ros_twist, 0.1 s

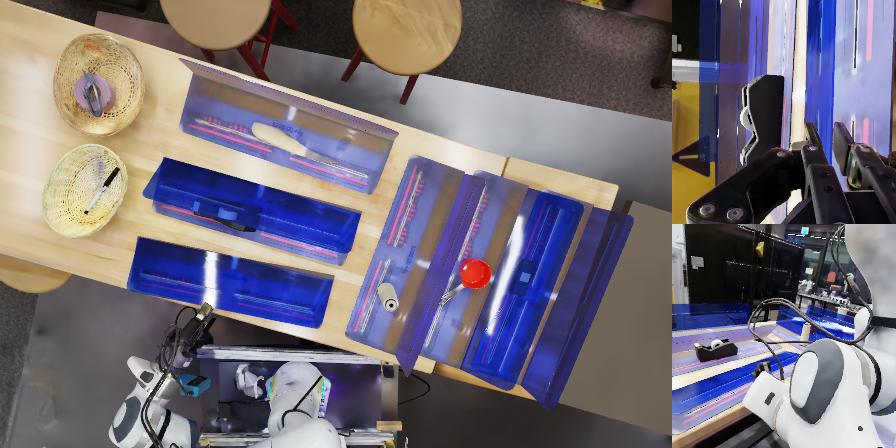R 270 205 50, 80 -51 -32, -32 8 -94, 17. Camera 650 -110 1101, -16 0 -99, 0 -100 0

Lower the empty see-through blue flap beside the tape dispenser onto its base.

twist: {linear: {x: -0.015, y: 0.002, z: 0.000}, angular: {x: 0.00, y: 0.00, z: 0.00}}
gripper: {position: 0.016}
